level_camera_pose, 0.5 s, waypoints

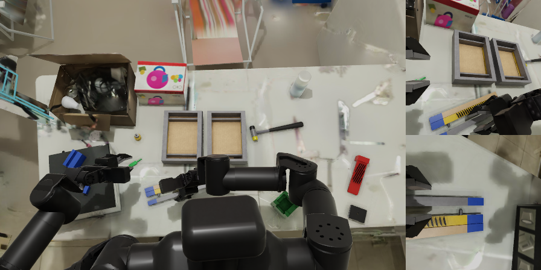R -122 1259 202, -47 87 -15, -30 0 95, 35. L -277 1082 277, 46 79 41, 7 43 -90, 30. Camera 1308, -1 94 33, 100 1 0
R470815301453587485470500595035 L431770319546579541507543410030

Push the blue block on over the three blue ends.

R467815305453587485470500595083 L424769319545579542507543410030
